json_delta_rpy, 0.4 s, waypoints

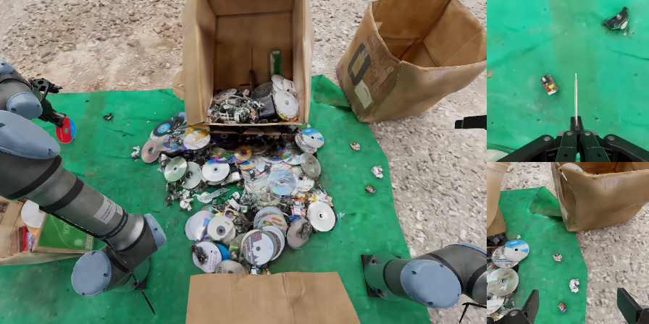R 376 -536 436, 49 1 -87, 0 -100 -1, 88. L 554 849 140, 1 18 -98, -7 -98 -18, 3. Camera 63 31 895, 40 2 -92, 2 -100 -2

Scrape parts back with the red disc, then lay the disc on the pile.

{"left": {"position": {"x": 30.9, "y": 107.2, "z": -19.3}, "rotation": {"roll": -0.3, "pitch": -0.2, "yaw": -0.6}, "grip": 0.00}}
